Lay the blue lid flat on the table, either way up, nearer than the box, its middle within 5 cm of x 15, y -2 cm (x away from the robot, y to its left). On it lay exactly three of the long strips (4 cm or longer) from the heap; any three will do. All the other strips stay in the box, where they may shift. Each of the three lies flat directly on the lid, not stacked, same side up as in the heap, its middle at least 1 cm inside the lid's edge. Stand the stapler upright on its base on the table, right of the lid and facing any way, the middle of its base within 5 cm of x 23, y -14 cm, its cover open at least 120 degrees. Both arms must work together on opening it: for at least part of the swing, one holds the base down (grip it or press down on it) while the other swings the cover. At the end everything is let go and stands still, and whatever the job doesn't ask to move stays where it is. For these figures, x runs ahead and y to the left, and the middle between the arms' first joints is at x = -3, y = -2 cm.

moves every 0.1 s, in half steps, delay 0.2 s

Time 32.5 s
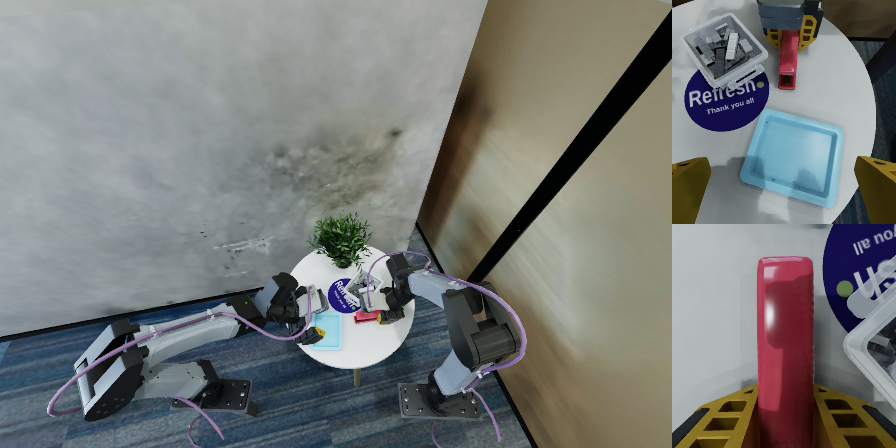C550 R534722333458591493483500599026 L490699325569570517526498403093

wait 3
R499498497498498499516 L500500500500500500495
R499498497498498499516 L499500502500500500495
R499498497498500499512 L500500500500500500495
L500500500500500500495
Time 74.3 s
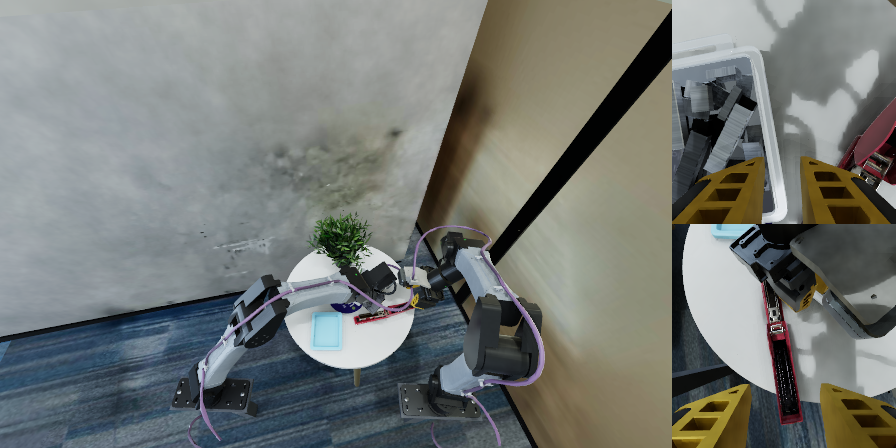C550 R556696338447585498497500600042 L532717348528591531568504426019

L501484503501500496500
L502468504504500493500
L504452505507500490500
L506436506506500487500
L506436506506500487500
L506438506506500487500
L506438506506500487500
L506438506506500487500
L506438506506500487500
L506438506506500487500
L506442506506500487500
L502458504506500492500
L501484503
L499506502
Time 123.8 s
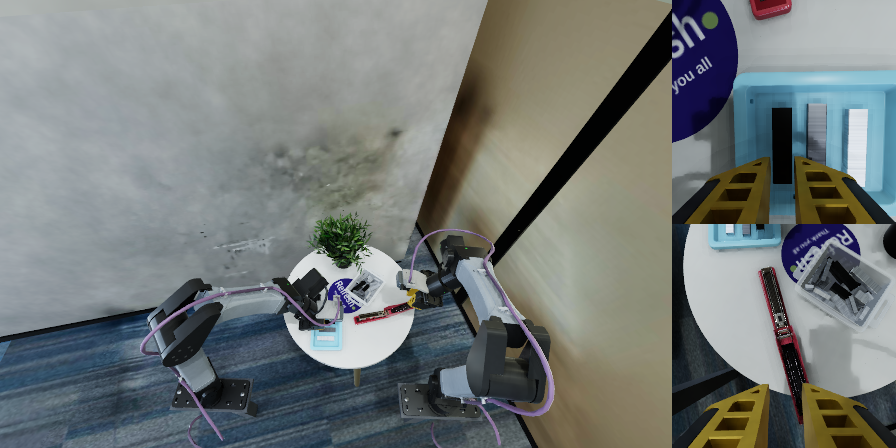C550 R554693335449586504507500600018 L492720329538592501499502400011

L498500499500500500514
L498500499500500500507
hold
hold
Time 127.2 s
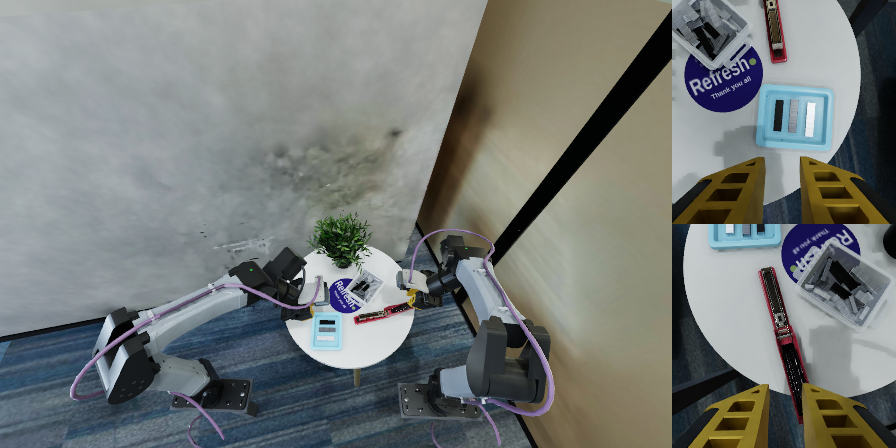C550 R554693335449586504507500600018 L486690326549587503507499400018

hold
hold
hold
hold
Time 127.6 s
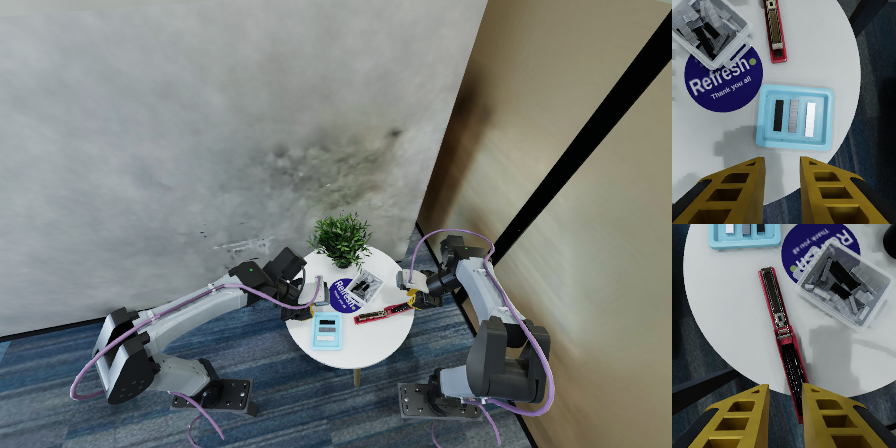C550 R554693335449586504507500600018 L486690326549587503507499400018

hold
hold
hold
hold
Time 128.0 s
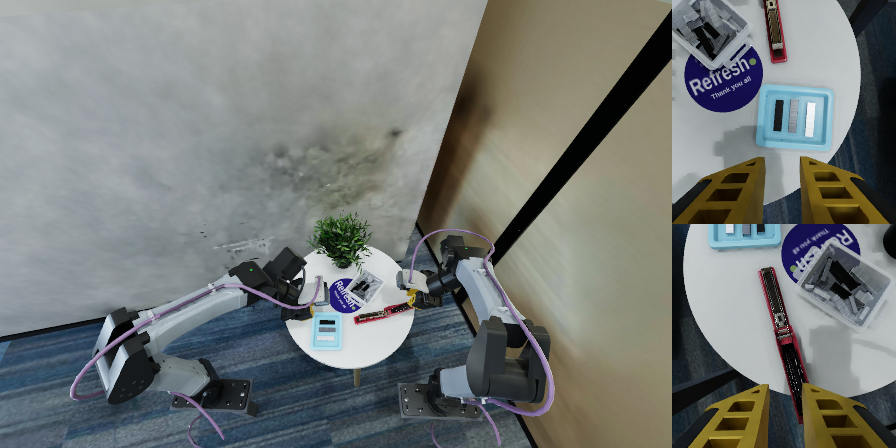C550 R554693335449586504507500600018 L486690326549587503507499400018

done
